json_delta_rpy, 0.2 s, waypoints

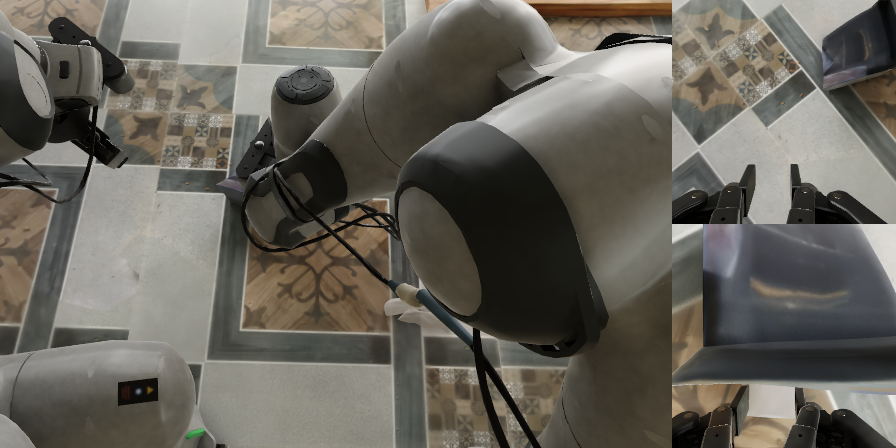R 393 90 20, 0 0 -100, 97 -24 -1, 43. L 350 370 202, 18 -10 -98, -50 -87 0, 33. Camera 3 -2 862, 41 5 -91, 18 -98 3

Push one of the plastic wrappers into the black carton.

{"right": {"position": {"x": 2.3, "y": -0.8, "z": -1.0}, "rotation": {"roll": -0.2, "pitch": -0.2, "yaw": -0.1}, "grip": 0.04}, "left": {"position": {"x": 0.0, "y": 0.1, "z": 0.2}, "grip": 0.36}}
